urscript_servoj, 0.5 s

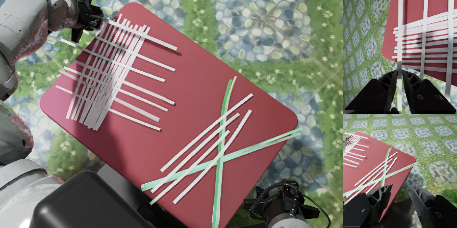R joints -27 -31 -33 -119 78 5 -36, 297 -120 185, 47 33 -82, 57 -82 0, 39. L joints 79 -47 -71 -34 34 -21 -21, 373 541 50, 52 1 -85, -82 -29 -50, 9. Camera 98 1 1040, 20 18 -96, 68 -74 0
servoj([-0.4755, -0.5496, -0.5809, -2.0783, 1.3660, 0.0891, -0.6353]) # right
rq_move(128) # right
servoj([1.3822, -0.8191, -1.2424, -0.5955, 0.5889, -0.3581, -0.3655]) # left
rq_move(226) # left

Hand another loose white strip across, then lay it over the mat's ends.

rq_move(126) # right
servoj([1.1197, -0.9444, -1.1277, -0.1280, 0.7272, -0.5296, -0.1926]) # left
rq_move(255) # left
